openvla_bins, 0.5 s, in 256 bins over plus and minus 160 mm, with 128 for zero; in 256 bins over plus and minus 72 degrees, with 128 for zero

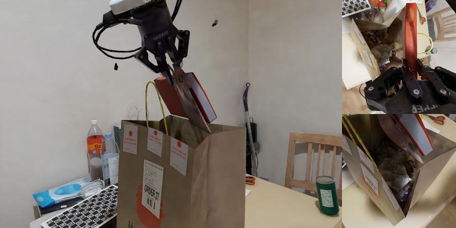R 8 -88 538, 34 80 50, 81 -51 27, 24. Camera 491, -4 -99 -15

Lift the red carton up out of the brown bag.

129 77 112 122 132 149 67
